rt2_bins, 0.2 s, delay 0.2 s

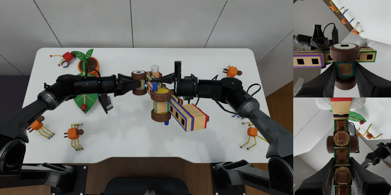R 267 -41 301, 18 96 -22, -71 -2 -70, 31. L 291 24 276, 17 -97 -17, 68 24 -69, 31. Camera -1 -1 854, 38 -1 -93, -2 -100 1

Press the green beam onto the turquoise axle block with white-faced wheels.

0 128 128 128 128 128 128 255 128 126 128 129 127 128 255
